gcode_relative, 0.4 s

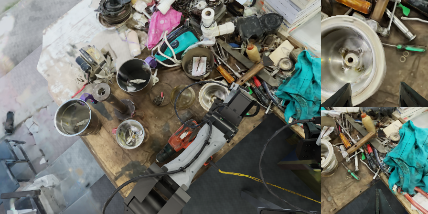R 281 -210 297, 77 9 -63, 11 -99 0, 0. L 366 -23 146, 48 -11 -87, -43 -90 -12, 49. Camera 165 67 937, 25 17 -95, 5 -99 -17

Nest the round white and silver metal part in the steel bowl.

T2 G91 G1 X-0.3 Y0.3 Z0.2 A0.2 B-0.2 C0.0 S49.7
